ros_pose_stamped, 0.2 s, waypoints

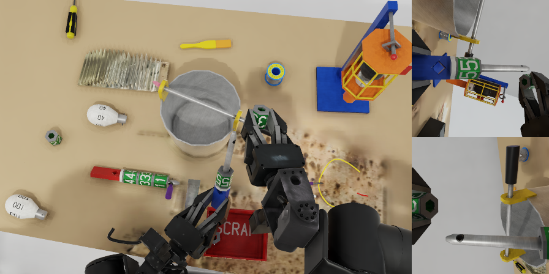R 413 -70 331, 90 26 -36, -19 95 23, 32. L 288 -11 156, 83 -56 -1, -53 -79 29, 30. Camera 159 1 1087, 27 3 -96, 10 -99 0
right_pose: {position: {x: 0.4126, y: -0.0696, z: 0.3315}, orientation: {x: -0.014, y: 0.824, z: 0.150, w: 0.546}}
right_gripper: {position: 0.0319}
left_pose: {position: {x: 0.2878, y: -0.0114, z: 0.1564}, orientation: {x: 0.704, y: -0.105, z: 0.634, w: 0.303}}
left_gripper: {position: 0.0299}

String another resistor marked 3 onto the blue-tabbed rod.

right_pose: {position: {x: 0.4129, y: -0.0377, z: 0.3414}, orientation: {x: -0.032, y: 0.798, z: 0.185, w: 0.572}}
right_gripper: {position: 0.0000}
left_pose: {position: {x: 0.2878, y: -0.0114, z: 0.1564}, orientation: {x: 0.703, y: -0.104, z: 0.635, w: 0.303}}
left_gripper: {position: 0.0000}
